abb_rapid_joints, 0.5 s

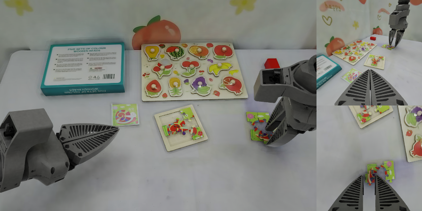R joints 18 -43 -128 -93 46 -47 44, 520 -251 31, 0 0 -100, 98 -21 0, 33. L joints 95 34 -5 -117 -11 33 -56, 503 115 99, 47 -74 -48, -84 -54 0, 0. Camera 256 45 584, 54 -5 -84, -4 -100 3
T_ROB_R: MoveAbsJ [18.4,-42.9,-128.3,-92.7,46.3,-46.7,44.0], vmax, fine, tool0;
T_ROB_R: g_MoveTo 33.4;
T_ROB_L: MoveAbsJ [94.6,34.0,-4.8,-116.8,-11.1,32.7,-56.4], vmax, fine, tool0;
T_ROB_L: g_MoveTo 0.0;

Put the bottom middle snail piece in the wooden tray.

T_ROB_R: MoveAbsJ [18.0,-42.9,-128.2,-92.0,46.6,-46.7,43.7], vmax, fine, tool0;
T_ROB_R: g_MoveTo 35.0;
